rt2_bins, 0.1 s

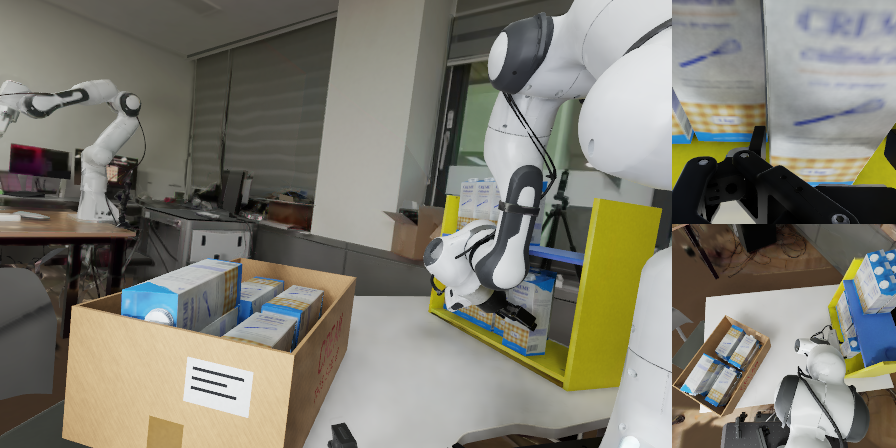R 550 -366 102, 7 -87 -48, -100 -9 2, 87. Camera -176 382 359, 96 -29 -7, -28 -95 12

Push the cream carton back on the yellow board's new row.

0 128 133 127 126 128 128 1
